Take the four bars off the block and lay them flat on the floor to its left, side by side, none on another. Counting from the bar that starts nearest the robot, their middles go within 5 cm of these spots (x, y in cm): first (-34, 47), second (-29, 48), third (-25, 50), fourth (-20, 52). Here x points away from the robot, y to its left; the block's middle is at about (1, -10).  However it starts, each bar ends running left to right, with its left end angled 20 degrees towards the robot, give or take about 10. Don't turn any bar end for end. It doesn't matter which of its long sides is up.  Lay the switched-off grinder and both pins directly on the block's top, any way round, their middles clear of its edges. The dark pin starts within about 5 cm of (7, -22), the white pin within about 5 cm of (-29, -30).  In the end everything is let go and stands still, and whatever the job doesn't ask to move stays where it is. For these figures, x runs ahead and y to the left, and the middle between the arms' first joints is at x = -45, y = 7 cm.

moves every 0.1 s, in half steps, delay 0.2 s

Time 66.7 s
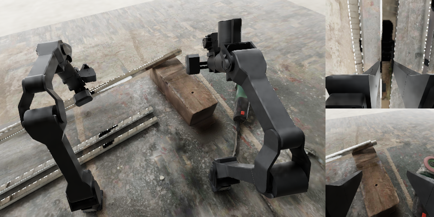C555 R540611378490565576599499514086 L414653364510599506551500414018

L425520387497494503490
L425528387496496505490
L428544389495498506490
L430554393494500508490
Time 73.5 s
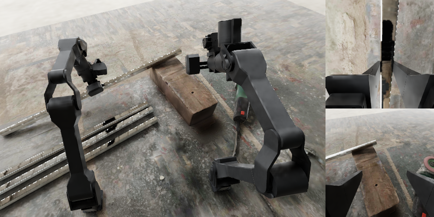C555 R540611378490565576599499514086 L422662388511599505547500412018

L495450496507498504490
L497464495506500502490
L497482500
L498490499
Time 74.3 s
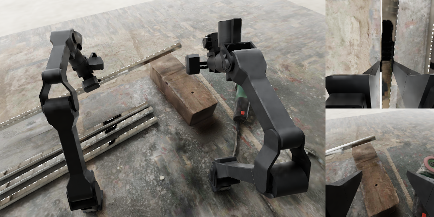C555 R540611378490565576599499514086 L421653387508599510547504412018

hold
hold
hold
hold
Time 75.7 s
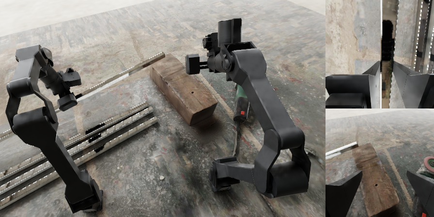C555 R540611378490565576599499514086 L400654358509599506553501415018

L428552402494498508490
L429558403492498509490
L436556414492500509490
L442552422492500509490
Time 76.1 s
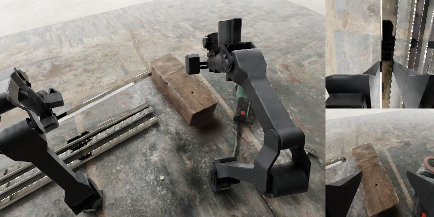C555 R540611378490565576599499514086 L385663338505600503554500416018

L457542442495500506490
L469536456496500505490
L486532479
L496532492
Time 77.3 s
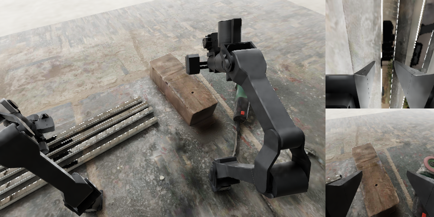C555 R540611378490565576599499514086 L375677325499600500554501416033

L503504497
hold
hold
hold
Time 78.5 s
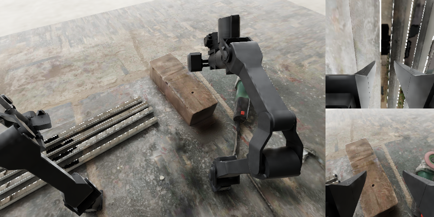C555 R545620386495576565600500508055 L376666325499600500554500416034

R552598579459514500476 L534390484
R550600577462512500493 L534404484
R549600576467510499488 L526434487
R549600573472510500500 L518454491
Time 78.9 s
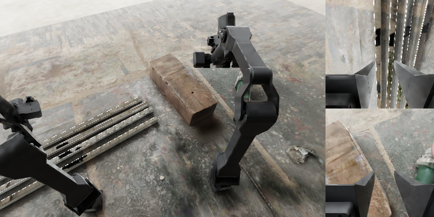C555 R556640401500591540600501498021 L381644322500600500553500415034

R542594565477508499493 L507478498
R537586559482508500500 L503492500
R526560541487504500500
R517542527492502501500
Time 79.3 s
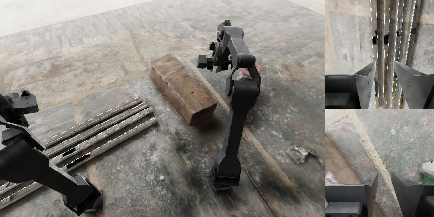C555 R564659414502597524600500492019 L384638321500600500553500415034

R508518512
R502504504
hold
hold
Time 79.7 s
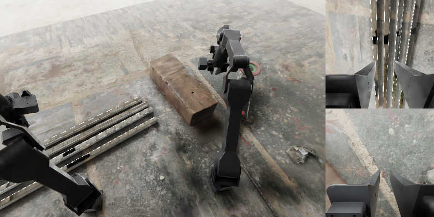C555 R566665417502598520600500491019 L384638321500600500553500415034

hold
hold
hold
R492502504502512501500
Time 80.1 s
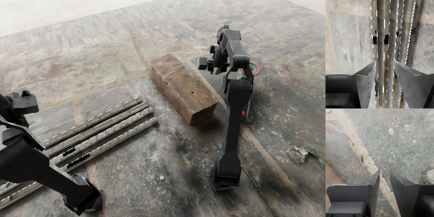C555 R566665417502598520600500491019 L384638321500600500553500415034

R481506508503522503500
R463516514503542505500
R451520519505556507500
R443522523508566509506
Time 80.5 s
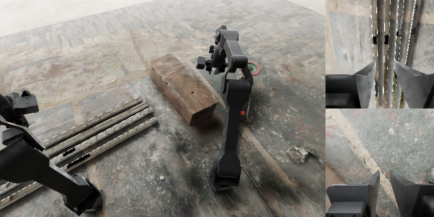C555 R563666419503598522597502477019 L384638321500600500553500415034

R440526523508566509506
R461540522506546505500
R479550519503528503500
R497544513499512502500
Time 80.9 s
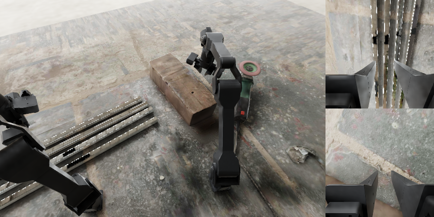C555 R551671423509597524579508439024 L384638321500600500553500415034

R501528506
R502516504497500500500
R500516503
R502512501
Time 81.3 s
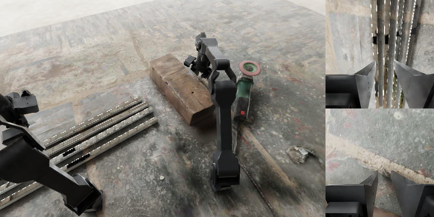C555 R551678425510597523576508435024 L384638321500600500553500415034

R500504500
R501506498
R501504498
R503504500
R503504500
hold
R498506499
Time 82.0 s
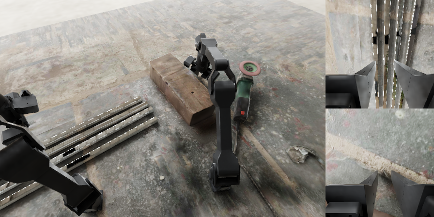C555 R551678425509597523576508435024 L384638321500600500553500415034

R500504500
R501504498
R501504498
hold
R498504499
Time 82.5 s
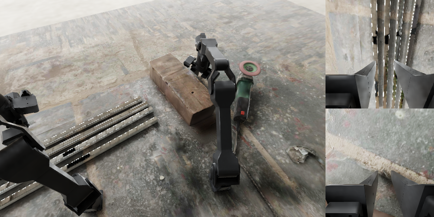C555 R551678425509597523576508435024 L384638321500600500553500415034

R498504499
hold
hold
R501504498497500500495
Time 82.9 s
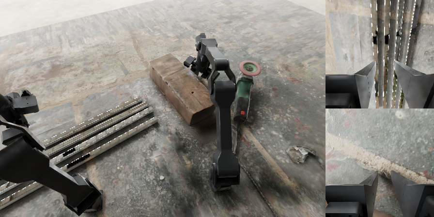C555 R551678425509597523576508435024 L384638321500600500553500415034

R501504498497500500495
R500504500498500499494
R499500502501500498494
R498502499500500500494
R498504499499500502495
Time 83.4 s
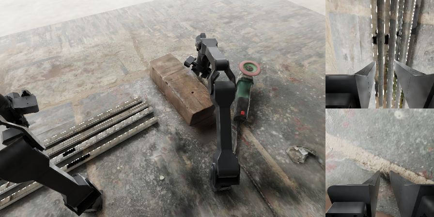C555 R552679425510597522576507435014 L384638321500600500553500415034

R496492499500500503495
R500498497499500502495
R498498499500500500496
hold
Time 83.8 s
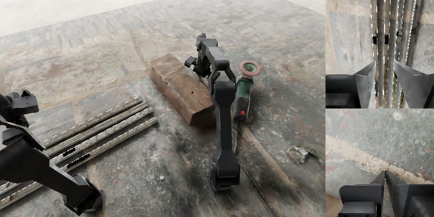C555 R552679425510597522576507435002 L384638321500600500553500415034

hold
R495488496500498500507
R494476492
R495468491
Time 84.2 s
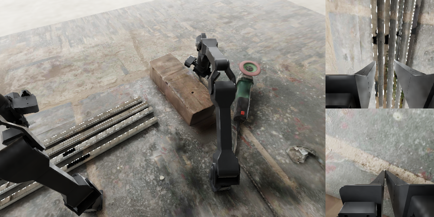C555 R552679425510597522576507435002 L384638321500600500553500415034

R498464493503500500500
R497464495
R498472496503502500500
R500472497
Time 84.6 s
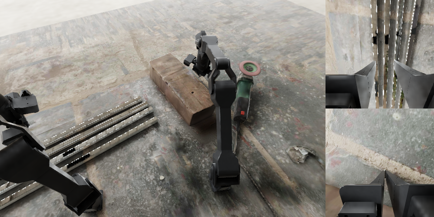C555 R551673423510597522576507436002 L384638321500600500553500415034

R498474496504500501500
R501480498
R501490498
R501494498
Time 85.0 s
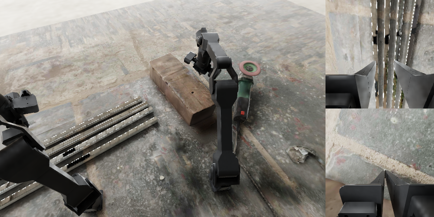C555 R550670423510597524576508435002 L384638321500600500553500415034

R500496500
R500492503
R500492503
R502496501
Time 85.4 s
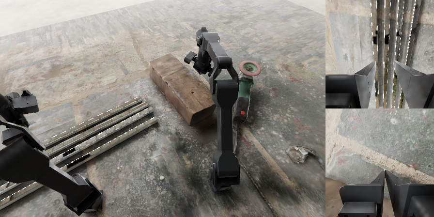C555 R550669422510597524576509435002 L384638321500600500553500415034

hold
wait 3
R495486491
R487470481500496500500
R480442461498492499500
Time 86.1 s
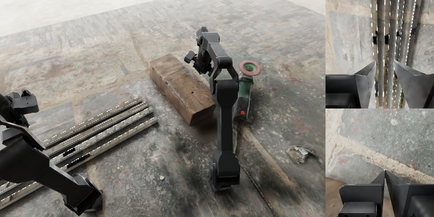C555 R550668422510597524576509435002 L384638321500600500553500415034

R473426447498488499500
R463422426498484499500
R453426410497480500500
R443454396497476500500
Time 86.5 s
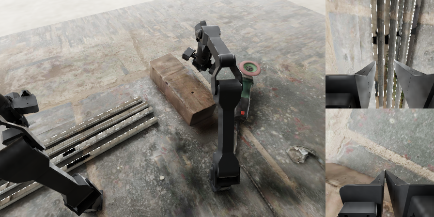C555 R545654412508597524581508441002 L384638321500600500553500415034

R439476388498476499500
R437496387498474499500
R441500389498476499500
R453516415497480500500
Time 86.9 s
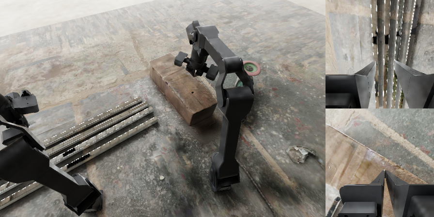C555 R533647391504597524590507456002 L384638321500600500553500415034

R465528438497486500500
R483532470500494500500
R496530489
R501524498
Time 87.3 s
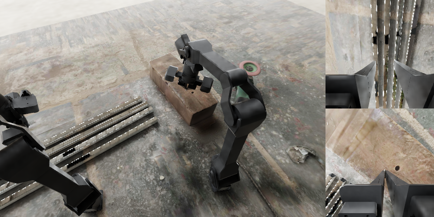C555 R525651377501597523594507466002 L384638321500600500553500415034

R502518501
R502508501500500500514
R500504500498500499513
R500502500500500500508
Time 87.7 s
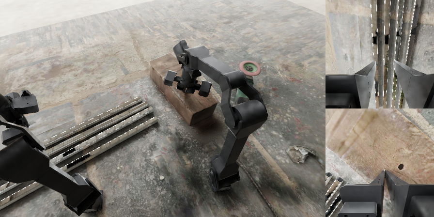C555 R525654378501597524594507466007 L384638321500600500553500415034

hold
hold
hold
hold
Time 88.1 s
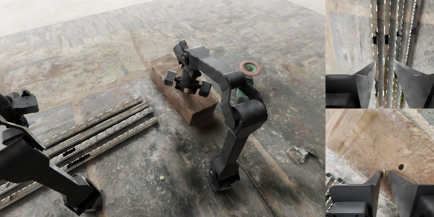C555 R525654378501597524594507466016 L384638321500600500553500415034

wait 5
R503482500
R501466498
R532454503501500498509
R560450502503500497509
R597470504505500494522
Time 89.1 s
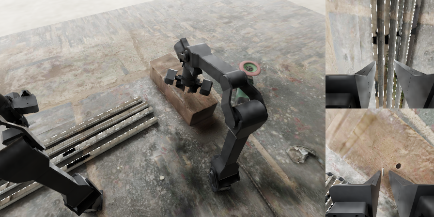C555 R527650377502597523594506466018 L384638321500600500553500415034

R616486504508500494515
R627498503505500494523
R626498504505500494512
R624498503505500494519
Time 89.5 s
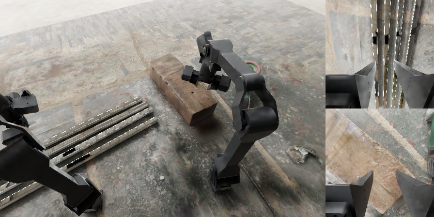C555 R549646378506596526594503466047 L384638321500600500553500415034

R626498504505500494509
R624498506507500495516
R626498504507500495508
R611498506507500495513
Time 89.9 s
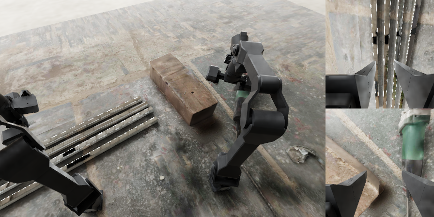C555 R575647379509595529594501465070 L384638321500600500553500415034

R597498504504500495507
R566498505503500497508
R544498503
R522498502
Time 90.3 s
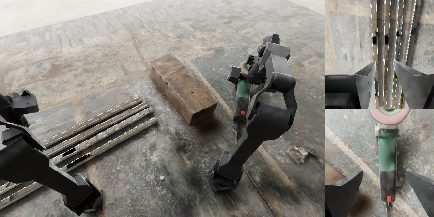C555 R594647379512594531594500465083 L384638321500600500553500415034

R507496504
R502496501
R499496502
hold
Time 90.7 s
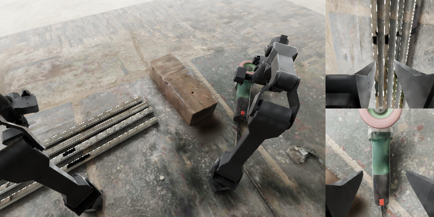C555 R597647379511594531594500465084 L384638321500600500553500415034

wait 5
R502514507
R504532511
R505556519
R507570526500498500500
R508570525
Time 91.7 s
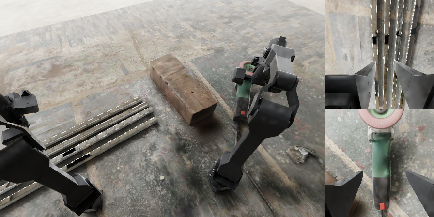C555 R597653381512594532594500466084 L384638321500600500553500415034

R506562521
R506556521
R508558519
R505548517
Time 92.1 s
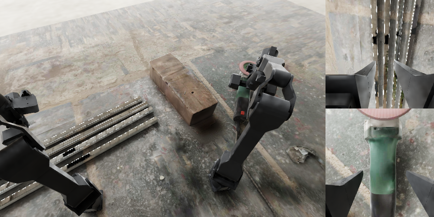C555 R599665386511594532594500466084 L384638321500600500553500415034

R504538514
R502520507
R502510501
hold
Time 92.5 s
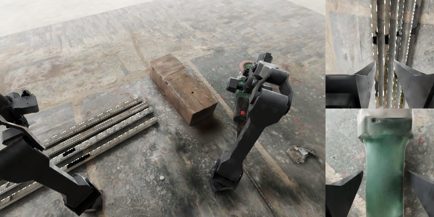C555 R599673389511594532594500467084 L384638321500600500553500415034

hold
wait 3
R500500500500500500460
R500500500500500500460
R500500500500500500460
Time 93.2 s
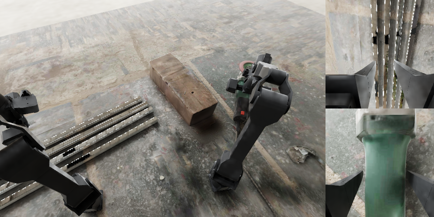C555 R599673389511594532594500467071 L384638321500600500553500415034

R503500500500500500460
R500500500500500500460
R501502498500500500460
R500490497
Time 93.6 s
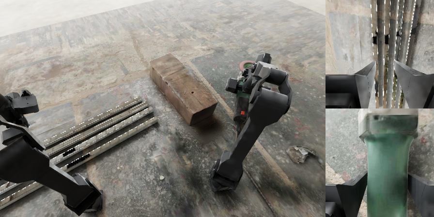C555 R599673389510594532594501467060 L384638321500600500553500415034

R500474500
R501460498
R502446501
R501444508
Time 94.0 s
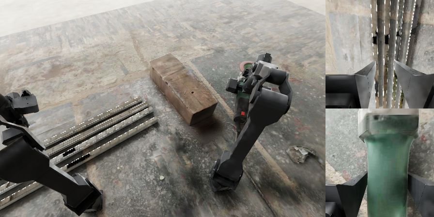C555 R598673387509596528594501466060 L384638321500600500553500415034

R502450510505500497490
R502468507
R501480506
R501482508507500498490
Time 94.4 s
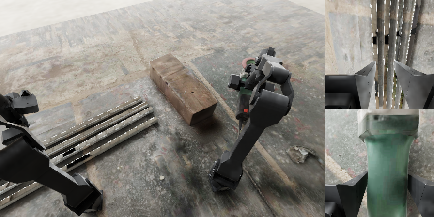C555 R599666387509596528594501466060 L384638321500600500553500415034

R501484508507500498490
R501484508
R501482508
R503486505
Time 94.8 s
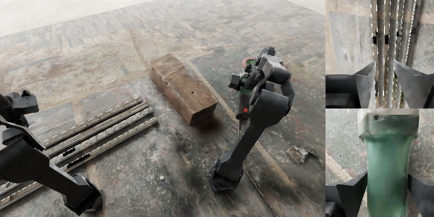C555 R599666387510595529594501466060 L384638321500600500553500415034

R500492503
hold
hold
R490490502500496500490
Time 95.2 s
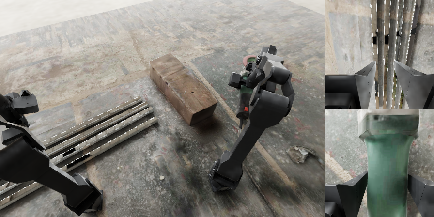C555 R599664388511595530594500466060 L384638321500600500553500415034

R482480503
R467462506500490500490
R457448509500486500490
R440430513500482500490
R426420515500478500490
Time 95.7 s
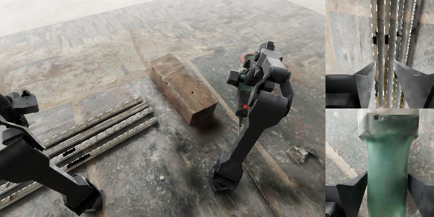C555 R594658389509595530596500472060 L384638321500600500553500415034

R409422516500472500490
R397426519502468501490
R383448523500464500490
R376464525500460500490
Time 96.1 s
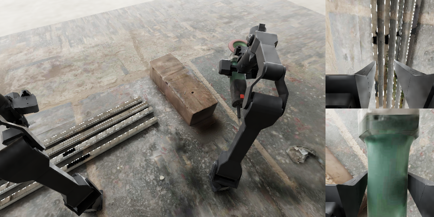C555 R577642393503595532599500490060 L384638321500600500553500415034

R373486526500458500490
R372496524500456500490
R373498526500456500490
R376498525500456500490
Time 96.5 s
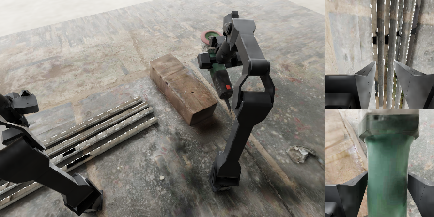C555 R552638398494595532598500518060 L384638321500600500553500415034

R391500522500462500490
R405502518500468500490
R436518512500478500490
R460534508499486502490
